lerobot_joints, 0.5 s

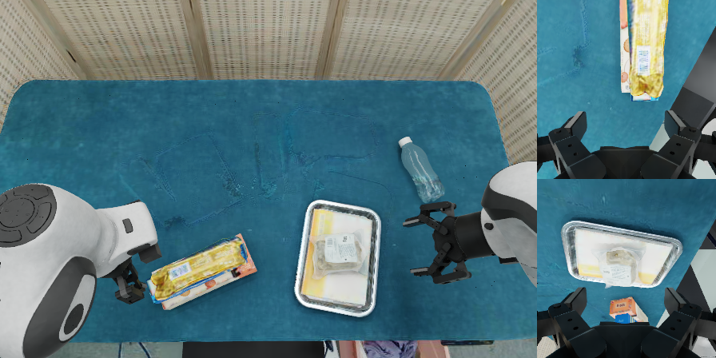R joints -3 -6 -19 -148 34 121 -4, 376 -288 175, -4 57 -82, -100 -7 0, 85. L joints -10 -37 9 -167 7 130 10, 310 240 210, 0 0 -100, -89 -46 0, 85. Camera 225 -7 880, 37 1 -93, 5 -100 1
{"right_j1.pos": -2.7, "right_j2.pos": -6.3, "right_j3.pos": -19.1, "right_j4.pos": -148.1, "right_j5.pos": 34.2, "right_j6.pos": 120.6, "right_j7.pos": -3.7, "right_grip.pos": 100, "left_j1.pos": -9.6, "left_j2.pos": -36.7, "left_j3.pos": 8.6, "left_j4.pos": -167.3, "left_j5.pos": 6.8, "left_j6.pos": 130.4, "left_j7.pos": 10.3, "left_grip.pos": 100}

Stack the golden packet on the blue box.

{"done": true}
